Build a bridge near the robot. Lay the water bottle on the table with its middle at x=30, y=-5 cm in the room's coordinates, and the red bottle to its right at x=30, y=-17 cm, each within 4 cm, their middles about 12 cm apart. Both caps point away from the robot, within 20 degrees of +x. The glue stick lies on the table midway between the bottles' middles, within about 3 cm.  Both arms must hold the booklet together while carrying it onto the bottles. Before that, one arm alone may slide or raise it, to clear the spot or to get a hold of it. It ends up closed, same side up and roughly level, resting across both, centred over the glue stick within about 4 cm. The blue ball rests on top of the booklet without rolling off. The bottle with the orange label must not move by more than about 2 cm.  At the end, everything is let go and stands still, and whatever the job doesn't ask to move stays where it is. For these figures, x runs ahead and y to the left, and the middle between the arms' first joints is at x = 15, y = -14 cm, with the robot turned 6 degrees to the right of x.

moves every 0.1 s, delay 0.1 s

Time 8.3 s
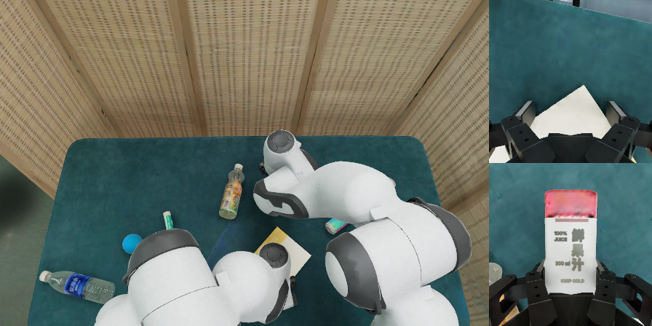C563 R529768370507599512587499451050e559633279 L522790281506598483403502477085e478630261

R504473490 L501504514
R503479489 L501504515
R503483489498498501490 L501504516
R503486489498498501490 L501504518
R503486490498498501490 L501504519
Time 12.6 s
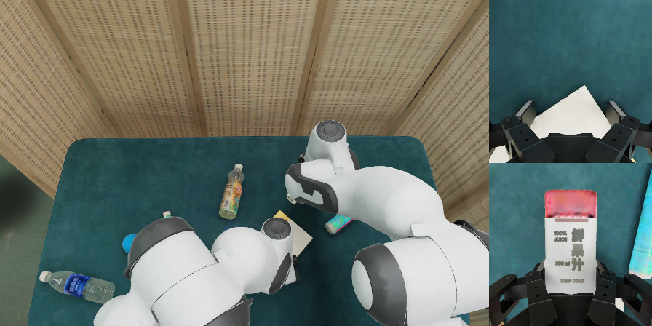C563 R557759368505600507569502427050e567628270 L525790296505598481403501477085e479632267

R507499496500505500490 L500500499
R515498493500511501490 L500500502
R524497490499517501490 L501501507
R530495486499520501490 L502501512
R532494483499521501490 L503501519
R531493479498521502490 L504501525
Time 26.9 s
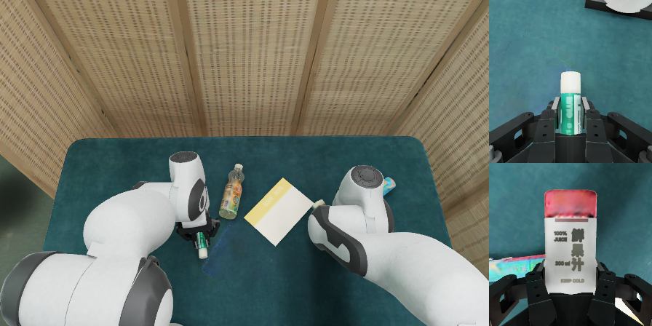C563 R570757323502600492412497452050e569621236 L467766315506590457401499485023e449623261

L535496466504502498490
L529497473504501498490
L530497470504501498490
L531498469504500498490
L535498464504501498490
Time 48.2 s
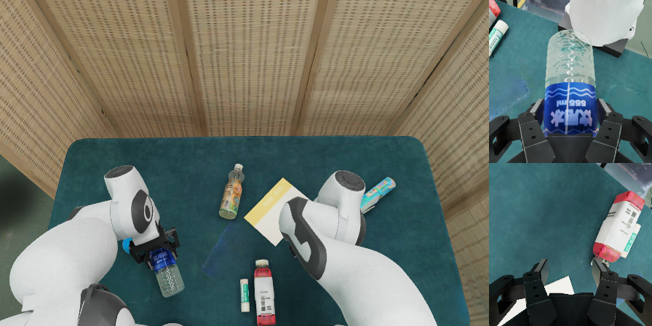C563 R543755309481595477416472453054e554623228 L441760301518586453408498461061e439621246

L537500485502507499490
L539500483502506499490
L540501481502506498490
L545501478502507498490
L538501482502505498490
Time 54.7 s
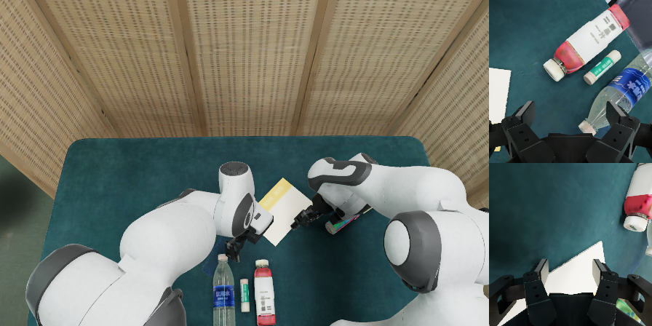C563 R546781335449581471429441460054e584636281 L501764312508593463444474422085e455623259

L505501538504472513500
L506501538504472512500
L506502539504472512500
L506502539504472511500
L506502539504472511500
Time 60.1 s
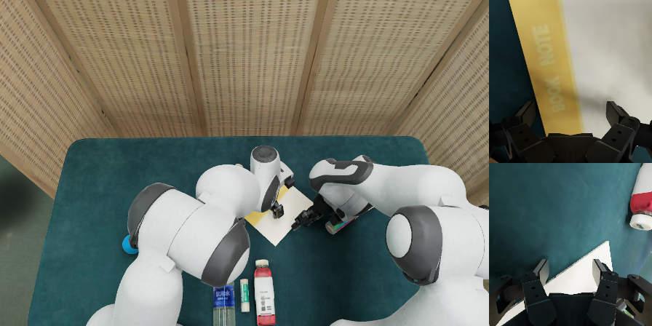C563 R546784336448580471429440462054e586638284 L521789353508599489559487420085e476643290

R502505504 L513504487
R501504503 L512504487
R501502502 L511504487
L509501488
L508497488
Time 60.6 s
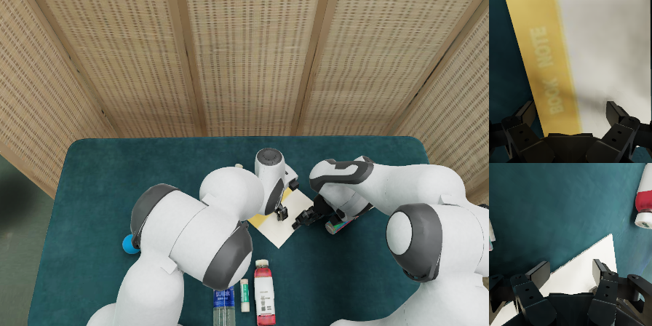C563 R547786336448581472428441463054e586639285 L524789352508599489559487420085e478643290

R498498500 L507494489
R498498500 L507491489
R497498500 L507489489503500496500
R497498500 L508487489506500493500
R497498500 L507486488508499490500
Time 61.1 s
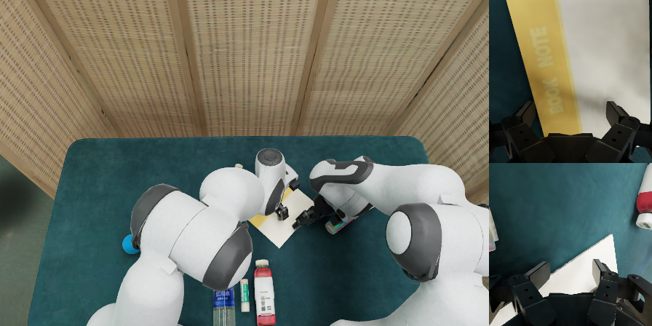C563 R548786336448581472429441462054e586639285 L524789352509599491559488421085e477643289

R497498500 L506486486509500489500
R497498500 L505485484509501488500
R497498500 L505485484509502488500
R498498500 L506484484507501488500
R498498500 L506483484506501488500
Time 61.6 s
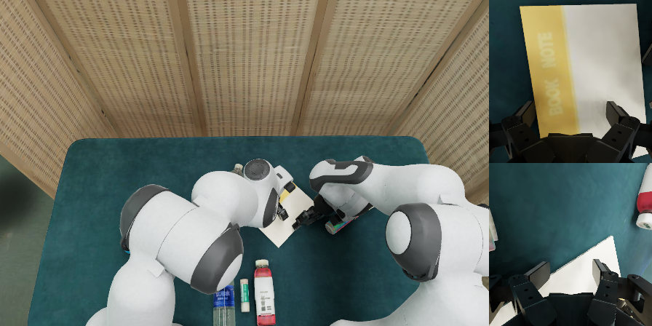C563 R547786336448581472429441462054e586639285 L525786353521598504562490422085e473640288

R498498500 L508482484501500488500
R498498500 L509481484498499488500
R498498500 L510481485495498488500
R499498500 L511481485493498488500
R499498500 L512481484492498488500
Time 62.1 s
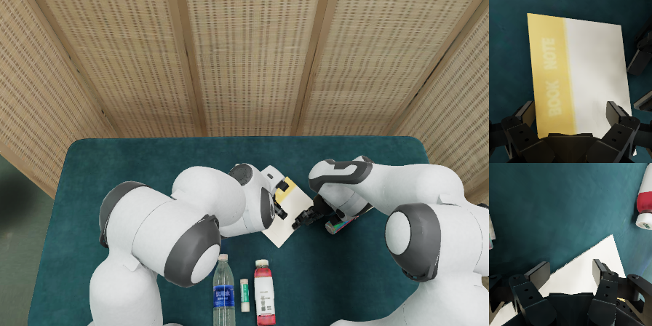C563 R547786337449581472429441461054e586639285 L526781352535593508565482427085e464638290

L513481484491499488500
L514480484491499487500
L515480484490499487500
L516480484490499487500
L517480485489499486500
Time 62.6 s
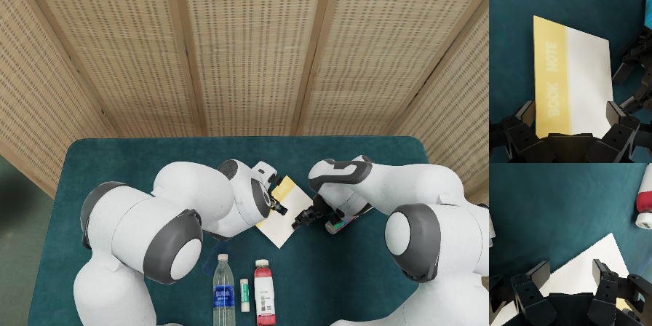C563 R547786337449581472429442461054e586639285 L526776352546589504568468434085e457637290

L514482486489500486486
L512483488489502485486
L510485488489503485471
L508486492489503485481
R502500498 L503486497490503485465
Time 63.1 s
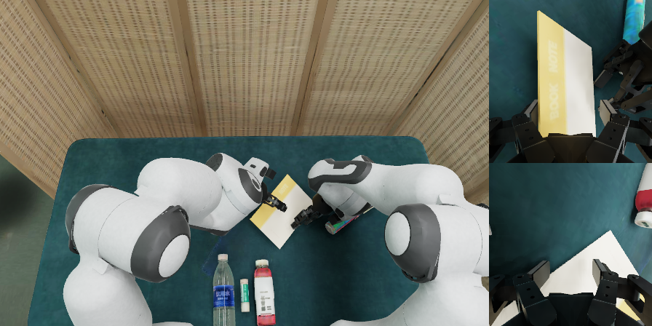C563 R546785337448581472429441461054e586639285 L527772350558582495565451442066e452636290

R503501497 L500487501490503485474
R503501497 L499488503491502486466
R503501497 L499490504492502487476
R503501497 L500492503494502488485
R503501497 L499493503494503489477
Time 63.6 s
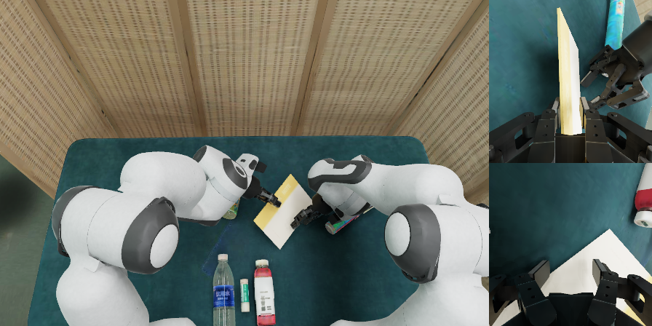C563 R546785337448581472429441461054e586638285 L525768351568572486558436449020e447636291

R503501497 L499493503494503489482
R503501497 L499493503494502489486
R503501497 L498495503497502492494
R503502498 L498498503499502495495
R502502498 L501498501500503495495
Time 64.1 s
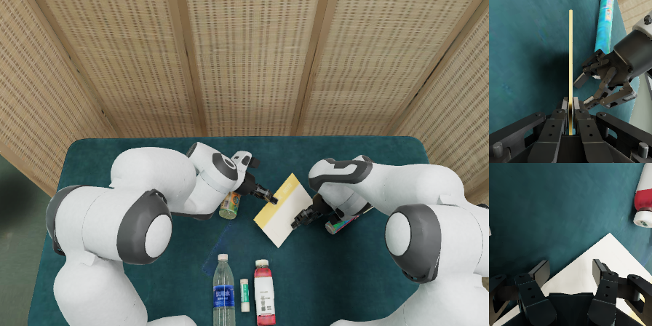C563 R546785337448581472429441462054e586638285 L524767352574565481552427455005e444638294

R502502498 L503497500501503496495
R502502498 L503496499501503496495
R501502498 L502496499501503497495
R501501499 L501497499501503497495
L500498500
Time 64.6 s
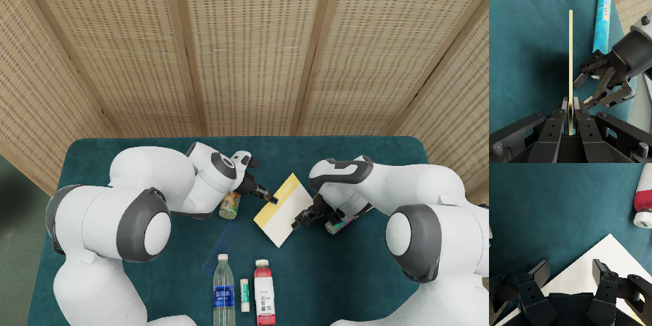C563 R547785337448581472429441462054e586638285 L524766352575563480550426454005e443639294

hold
hold
hold
hold
hold
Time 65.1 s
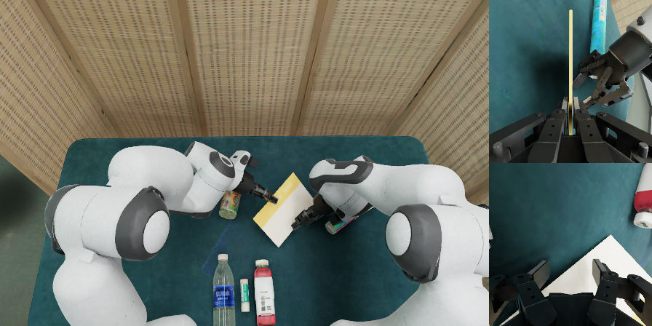C563 R547785336448581472429441462054e586638285 L524766352576562480548426453005e442639295

hold
R508488501499499502500 L500499500499501499495
R516475502499498504500 L500498500
R519470503499498505500 L499498501499501498495
R524462509500497507500 L498497502499502496495
R526457513500496509500 L497495503499504494495
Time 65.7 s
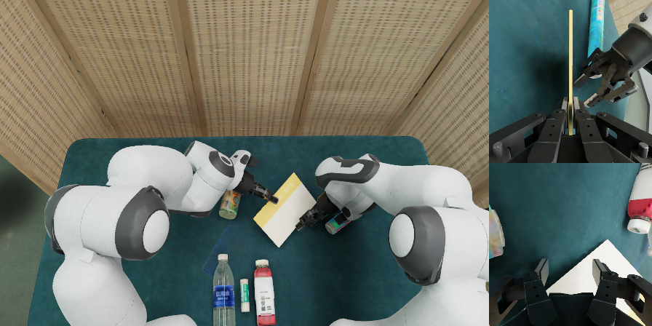C563 R551782335446578469431438462054e587637283 L525765352577560478546425453005e442639295

R524458515500495509500 L497495504499505493495
R526461521500494513500 L496493506498507490495
R528464526500492517500 L495492507498509487495
R520474523500494514500 L496495507498507489495
R520479528500493516500 L496494509497508488495
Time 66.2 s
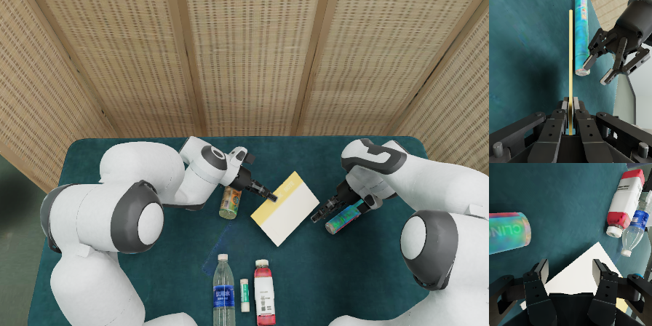C563 R561768338439570464442429459054e591636280 L523762352581551471534419451005e438642298

R520481530499492519500 L497492509496510486495
R517478536499491522500 L499490509496513484495
R515476543499492524500 L499490511495513483495
R507476550499493525500 L500492511495512484495
R498475554500493525500 L501494511495511486495
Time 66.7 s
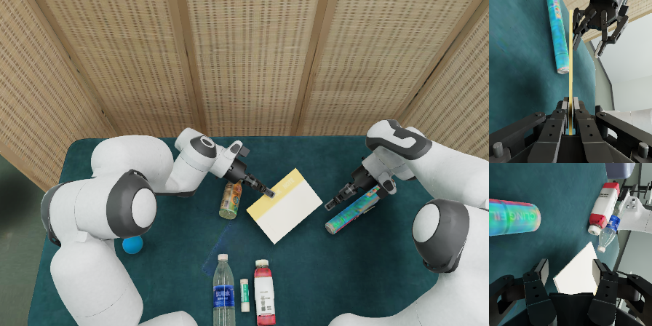C563 R568760346429555456462418457054e600644285 L521757354583535457512413452005e433650304

R493482546501494519500 L503497509497507490495
R484482547501495518505 L503499507498505493495
R477480547501496519505 L503499505499504495495
R476479544501497517500 L503498503499503496495
R468482538501498516500 L503499502499502498495
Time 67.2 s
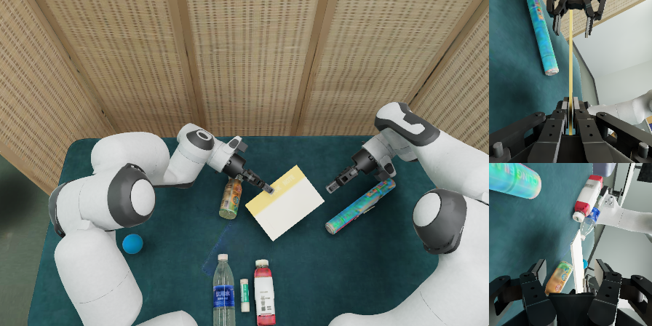C563 R567754358423539451483412456059e606657294 L521756357583524449498411455005e430658310

R465486530501498513500 L503500501
R469489522500499511500 L503500500
R471491514500500508500 L503500500
R475493508500501506500 L503500500
R478493505500501504500 L503501500
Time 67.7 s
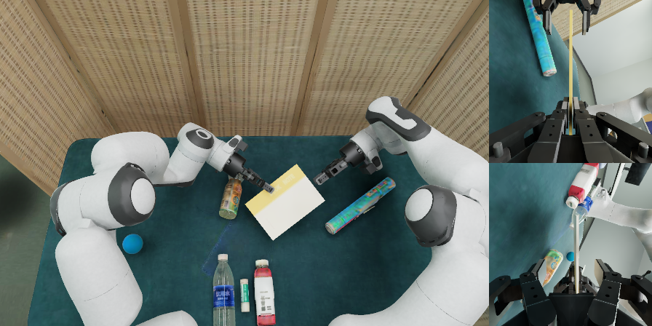C563 R558754363420531448494410456059e606665299 L521755357583522448496411455005e430659311

R479493503501502503500 L503501500
R480494503501502503500 L502501499
R480494503501502503500
R481494503502502502500
R481494504502502502500e491491500 L498501501
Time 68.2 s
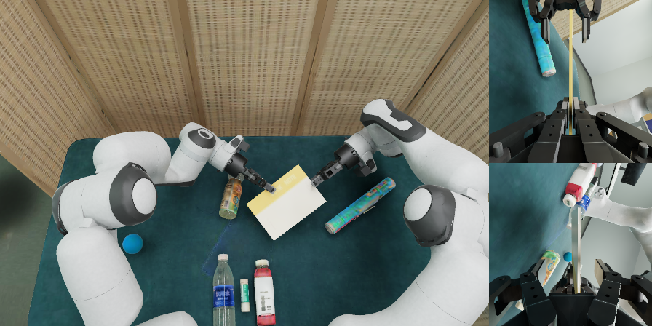C563 R554754361420528447496410457059e606665300 L522755357582522448496411455005e431660311

R483493505502502502500 L498501501
R486492505503502501493
R489492506503502501493
R491492506503502501483
R492491506503502501488
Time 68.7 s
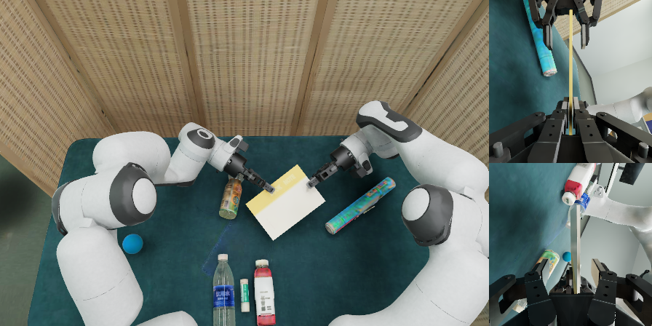C563 R551755360420527447497409458050e605665300 L522756357582523448496411455005e431660311

R492491506503502501477
R492493504503502500485
R494495502502501500461
R497497500501500500470
R499499499500500500479
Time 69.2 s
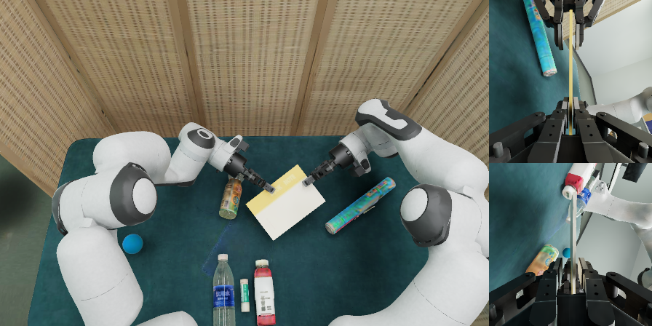C563 R549753362419528449497410456016e604663300 L522756357582523448497411455005e431660311

R500501500500501500488
hold
R500501500500500500495
R500501501500500500495
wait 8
R498499493500502501495 L497496493501502500495
R495497485499503502495 L494492487500503501495
R492494473499505503495 L490488476500505502495
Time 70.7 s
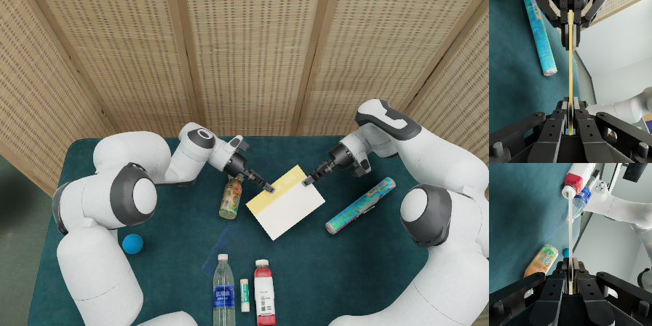C563 R549753361419528449497410456005e603662299 L522756357582523448497410456005e431659311

R489491463498506503495 L487484467499506503495
R486489453498508504495 L485481459499508504495
R485488448498509504495 L483481455498509504495
R487490457499507503495 L486484463499507503495
R487492456499507502495 L486486461499507503495
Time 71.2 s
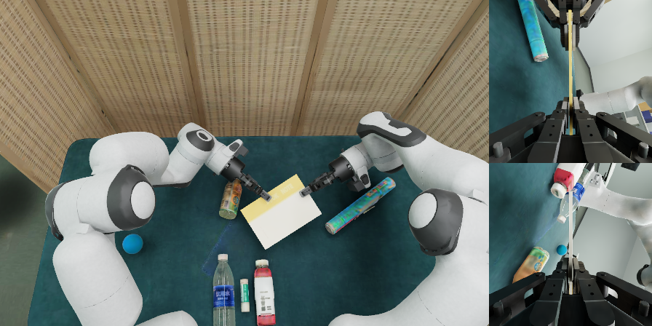C563 R545751350414523455498409458005e603654293 L518753348577525441497410457005e431654307

R485494454499508502495 L485488459499507503495
R487496462499506501495 L487491466499506502495
R486497458499507501495 L485492463499506502495
R485498456499507501495 L485494461499507502495
R487499463499506501495 L487495468500506501496
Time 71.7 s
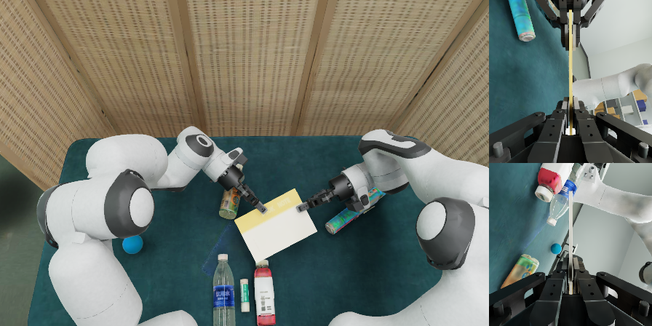C563 R542750337410519461498409459005e602645286 L514751337571527435497409459005e432648303

R486500460499507501495 L486496465500506501496
R485501457499507501495 L485497462500507501496
R487501464500506500495 L487497468500506501496
R486501460499506500495 L486497465500506501496
R485501458499507500495 L485498463500507501496
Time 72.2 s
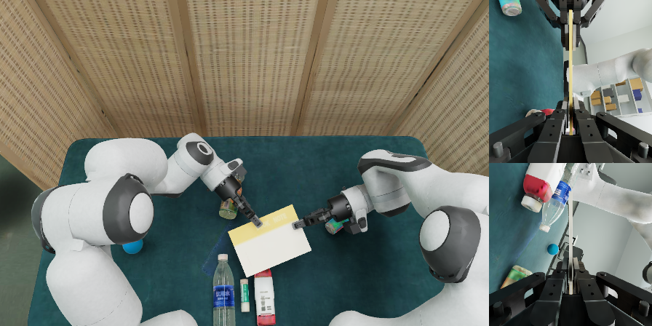C563 R538751325407516468497408461005e599639280 L510751326565527429496408461005e433644299

R487501465500506500495 L487497469500505500496
R485501461500506500495 L486498466500506501496
R484502458500507501495 L485498464500507501496
R487501466500506501495 L487497470500505501496
R485502462499506501495 L486498467500506501496
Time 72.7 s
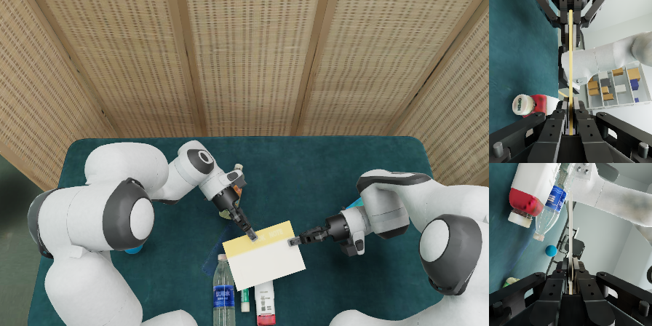C563 R533752312404515476496407462005e596635275 L506752316559528424495407462005e435642297

R485502459499506501495 L486499464500506501496
R487502466500505501495 L488499471500505501496
R486506463499506501495 L487503468500506501496
R486510461498507502495e499499498 L487506467499507502496
R488509469498505502495 L489506473499505502496
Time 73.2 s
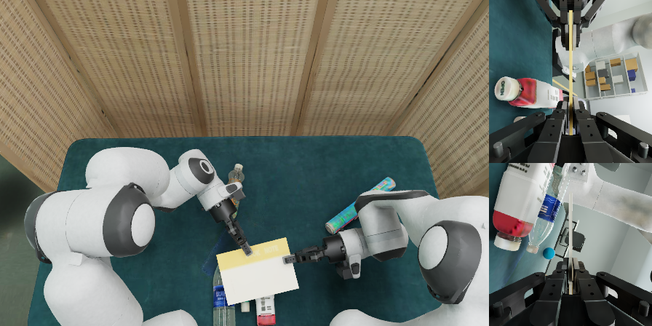C563 R529754300402512482495407464005e594633272 L502753306553528420495407464005e436639294

R490515470497505502495 L491511474498505502496
R490520472497505503495 L491516476498505503496
R490525475496505504495 L491521479497505503496
R491529477495504504495 L492525482496504504496
R493527483495503504495 L493524486496503503496
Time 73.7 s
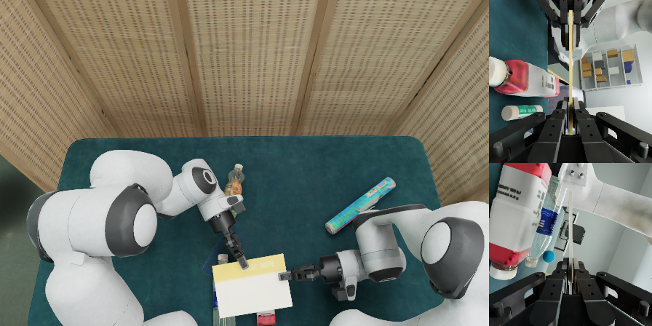C563 R526758289401509488495405468005e597635273 L500757297547526415495405468005e436640295

R494524488496502504495 L494521491497502503496
R496518494497501503495 L496515495498502502496
R497513498 L497511499
R499510501499500501515 L498508501500500502514
R500508502499500500515 L499507502501500501513
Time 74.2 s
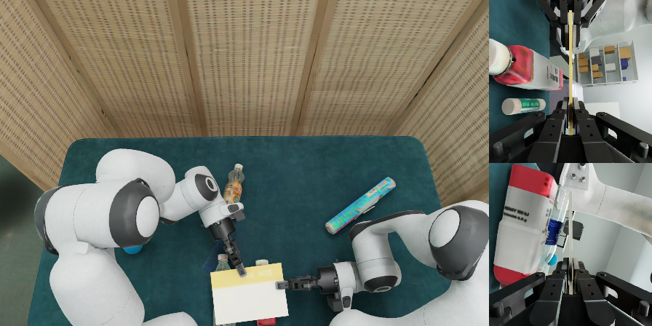C563 R524764285401506491497404471005e604641279 L498762293544524413497404471005e436643298

R500509502499500499534 L499509502502500502529
R498508503500500499525 L500512502503500502520
R497508502500499499537 L500515501505500503535
R496508503500499498528 L500518500505500503528
R495506503500500499520e496504509 L499517499505501503519
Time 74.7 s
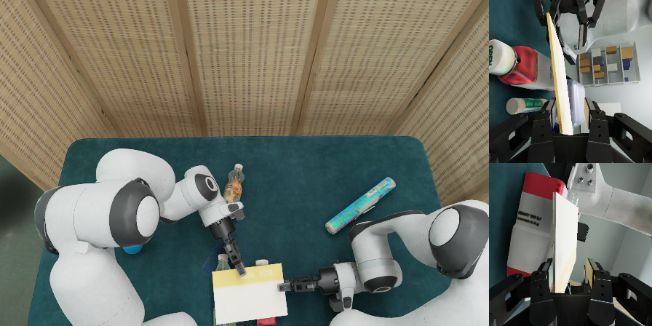C563 R526767285401511491492405471045e604642280 L499763294544526414498405470038e436643299

R495505504500500499531 L499517497505501503527
R495506503500500499522 L498518497505501503518
R496505503501500499520 L498518496504500503517
R496505504501500499513 L498518496505500503509
R496506504501500499500 L498519496505501503500
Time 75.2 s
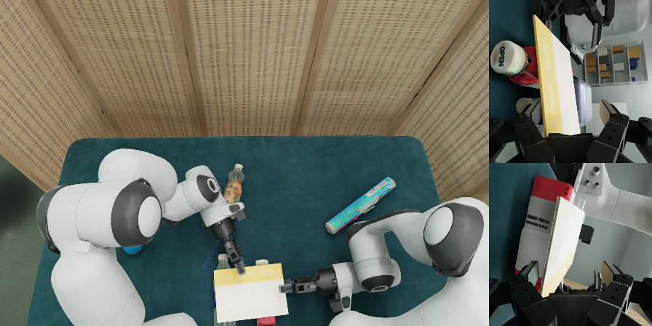C563 R525770285402515490488405472078e602642281 L499766295543530415500406466070e437643299

R496504504 L498516496504501503500
R496502503 L498513496503501502500
R496500503 L498511496503501502500
R496499504 L497511496502501502500
R496499504 L497511496
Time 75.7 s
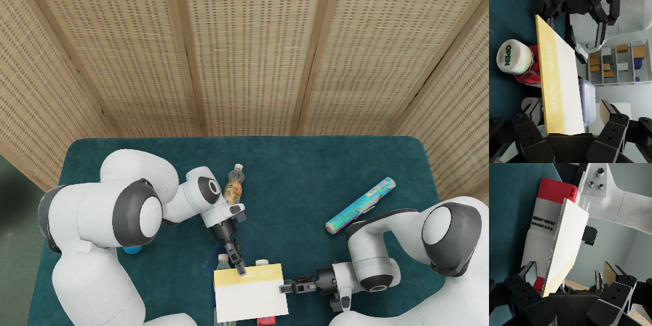C563 R525772285402517490486405472080e602642281 L499768295543533416501407464070e437643299

R496499504 L497510496
R496499503 L498508496
R496499503 L499506497
R496498502 L500503499
R497498501
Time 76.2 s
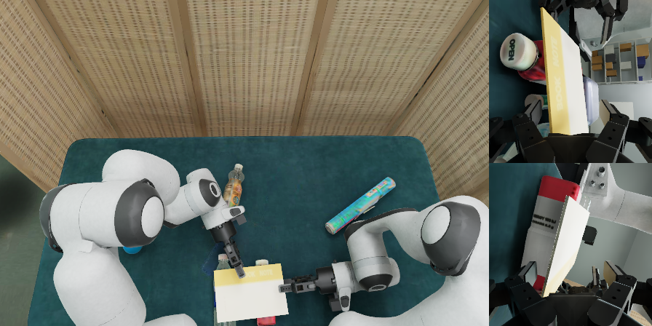C563 R525772285402517490486405471080e602642282 L498770294542535416502407463070e438643299

R498498501
R499498501
hold
hold
hold
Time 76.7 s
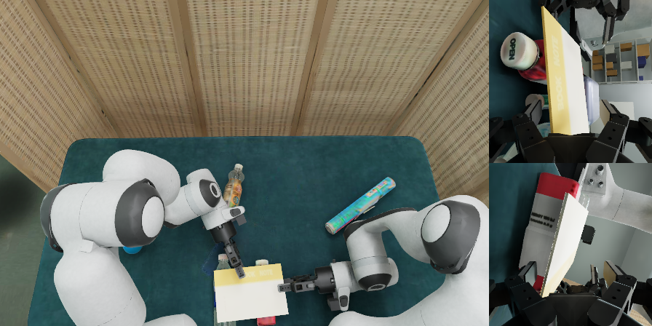C563 R524772286402516490488405471080e603643282 L498770294541535416502407463070e438643299

hold
R510499500 L499499509
R520499501 L498498517
R533499502 L496496526
R543499502 L495494532
R548498503 L494491535
R550497503 L494490536
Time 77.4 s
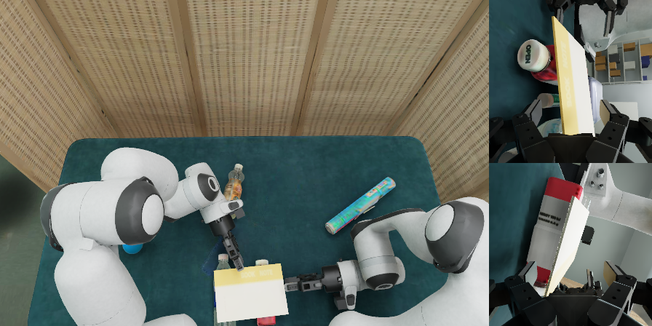C563 R531772287402515490488406469080e604643281 L497771301542537417502408460070e437644300

R540483503 L493474534497500501500
R530469504 L491459532497500502500
R523459506497499498500 L481455528500499506500
R521454507498497497500 L470457525504499511500
R520457505498497496500 L465463519505499513500
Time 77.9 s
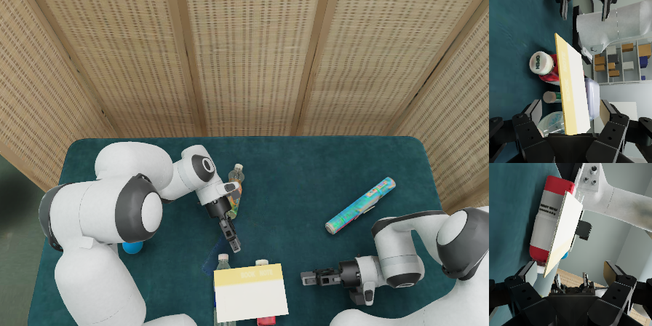C563 R542766291401512492490405469080e605640275 L494764313542538417502409459070e437644300

R524460508498496495500 L457471513507498516500
R527463512497496496500 L453479508509497519500
R525470510497496496500 L460485502507497517500
R519481505497497497500 L459488500509496517505
R512490499497498497500 L457492500511495519505
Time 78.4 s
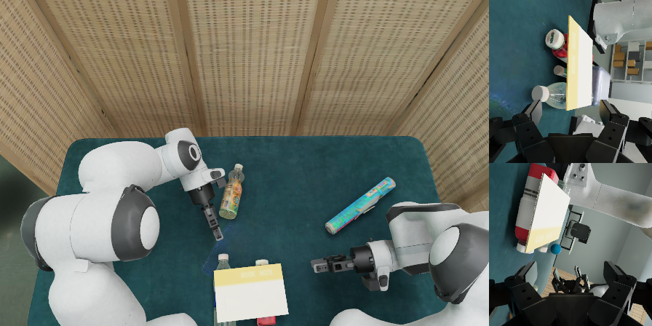C563 R549753297402514489490406468080e596631267 L479757320535552422517415450071e438636290

R507495494497499498500 L463494499510495517500
R506497492496499499500 L460493498511495518500
R505497492496499499500 L457494499512494519500
R506498492496499498500 L463494498511495516500
R505498494497500498500 L460494498512494517500
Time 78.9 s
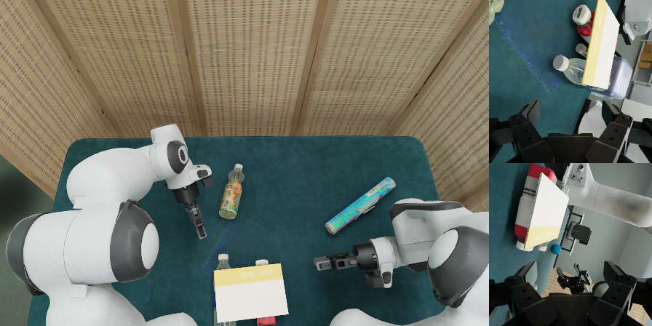C563 R550752297402515488489406469080e595630265 L465757323526568431534427441075e440630281

R504498496 L456494497513493518500
R501498498 L462495496512493516500
R500498498 L459494496513493516505
R499499498 L456494496514492517505
L462494495512493515500
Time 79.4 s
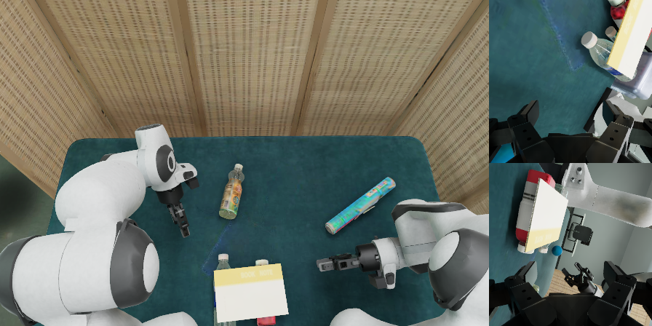C563 R551751296402516488488405471080e595629264 L451757325516581443548443433078e442626271

L460494495513492516500
L457494495514492517500
L463495494512492515500
L460495493513492515500
L456495493515491516500
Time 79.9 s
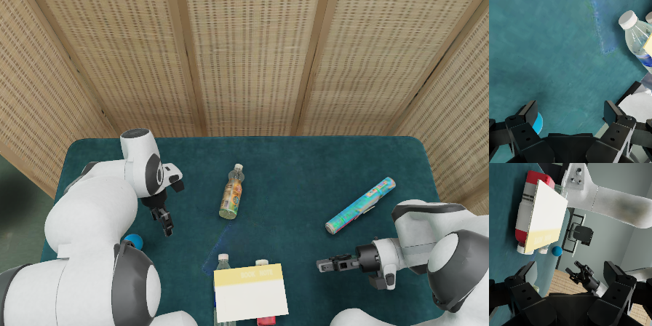C563 R551751296402516488488405471080e594629263 L436756326505590457560463429080e444623262

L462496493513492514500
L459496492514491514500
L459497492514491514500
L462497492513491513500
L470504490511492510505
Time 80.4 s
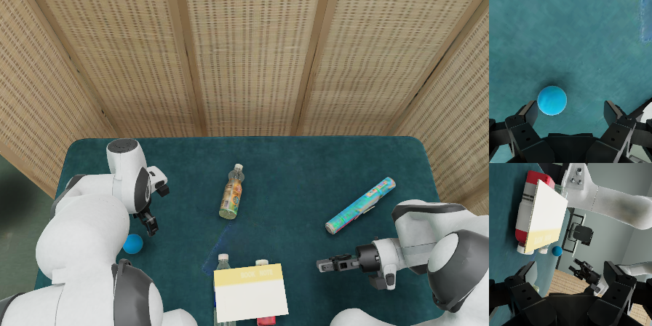C563 R551751296402516488488405471080e594629263 L421756327493596472568484429080e446621254

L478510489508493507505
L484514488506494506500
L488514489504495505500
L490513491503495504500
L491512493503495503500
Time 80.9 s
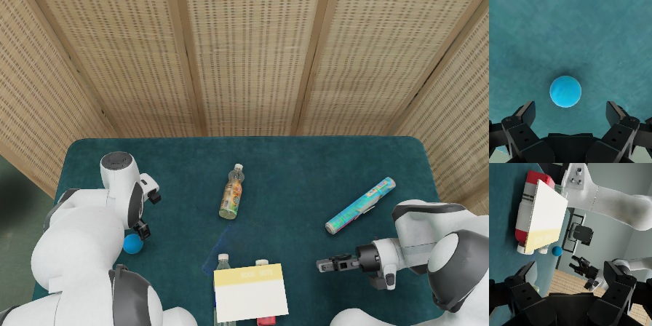C563 R551751296402516488488405471080e594629263 L414759326487597480571495430085e446621252

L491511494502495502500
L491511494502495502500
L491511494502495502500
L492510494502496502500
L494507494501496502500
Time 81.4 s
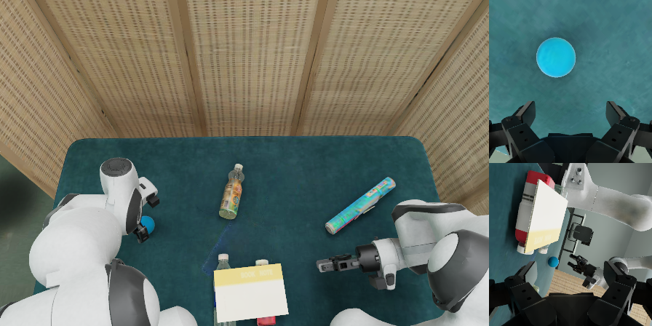C563 R551751296402516488488405471080e594629263 L412763325485597482572498430085e445621253

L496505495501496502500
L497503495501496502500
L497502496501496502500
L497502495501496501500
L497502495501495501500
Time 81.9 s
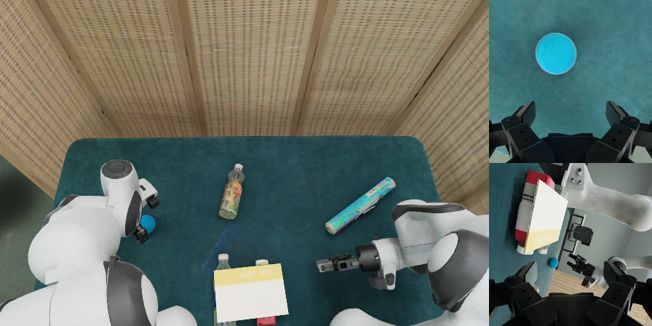C563 R551751296402516488488405471080e594629263 L412764325485597482572499430085e444621254

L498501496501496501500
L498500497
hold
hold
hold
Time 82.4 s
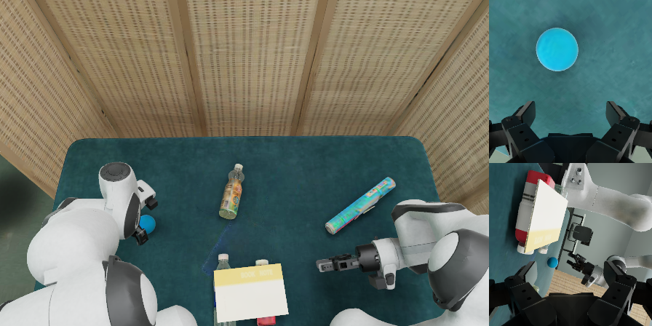C563 R551751296402516488488405471080e594629264 L411765323485597482575499433085e444621254

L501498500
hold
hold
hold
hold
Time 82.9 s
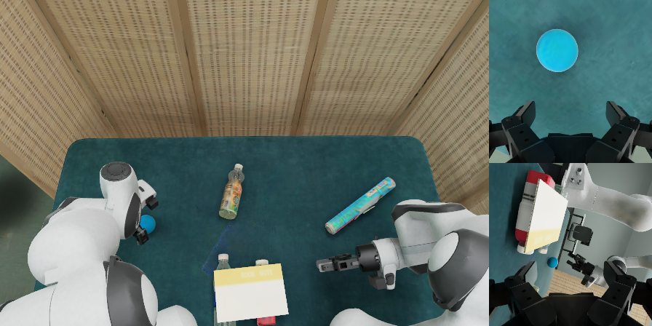C563 R551751296402516488488405471080e594629264 L411765324484597482574500433085e444621254

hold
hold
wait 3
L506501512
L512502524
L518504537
